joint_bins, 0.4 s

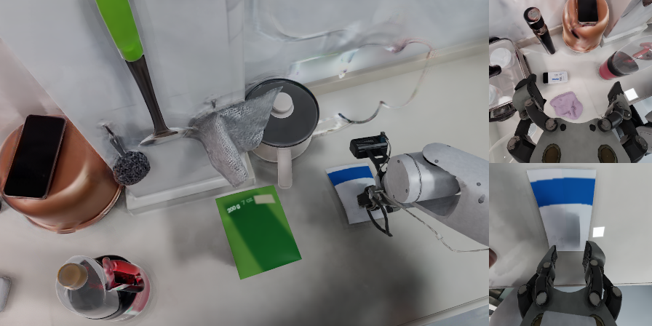R joints -17 -22 5 -100 0 38 59, 401 -349 53, 14 0 -99, -10 -100 -1, 50. L joints 101 -53 -144 -121 12 -31 -81, 355 446 303, 74 -30 -60, -38 -93 -1, 121. Camera 234 -10 866, 38 -11 -92, -28 -96 0

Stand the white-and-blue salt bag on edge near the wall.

128 128 128 128 128 128 128 85 128 128 128 128 128 128 128 255
